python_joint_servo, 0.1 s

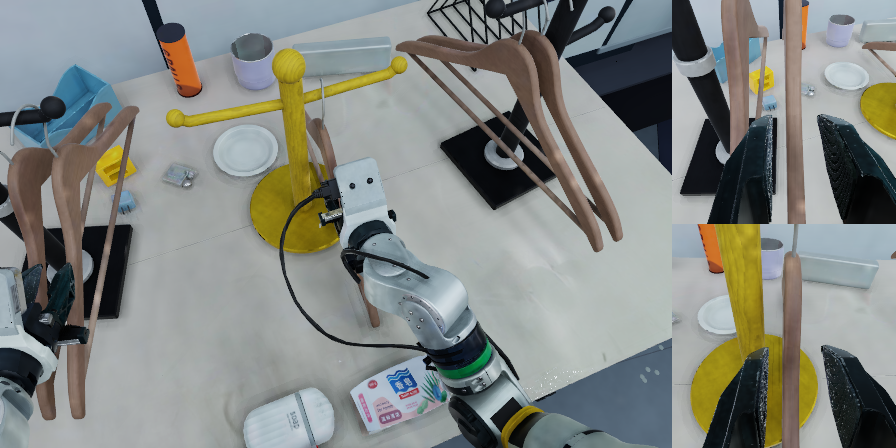R joints -48 3 7 -4 18 56 -34, 438 -49 157, 96 0 -28, 1 -100 3, 29. L joints -31 59 27 -9 -43 64 -22, 373 278 235, 93 -20 -31, -22 -98 -3, 24. Camera 82 75 697, 48 -16 -86, -31 -95 0
right.servo_j([-0.839, 0.060, 0.124, -0.063, 0.316, 0.981, -0.592])
right.gripper.move(0.029)
left.servo_j([-0.539, 1.024, 0.475, -0.164, -0.748, 1.119, -0.387])
left.gripper.move(0.024)

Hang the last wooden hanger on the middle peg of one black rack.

right.servo_j([-0.924, 0.045, 0.107, 0.181, 0.292, 0.822, -0.528])
right.gripper.move(0.030)
